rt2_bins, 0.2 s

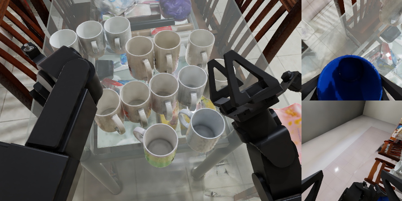R 581 -80 293, 71 50 49, 57 0 -82, 100. L 638 264 125, 29 36 -88, 79 -61 1, 81. Camera 333 31 578, 52 2 -85, 1 -100 -2

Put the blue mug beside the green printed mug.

0 128 128 128 128 128 128 1 120 127 127 128 127 124 152
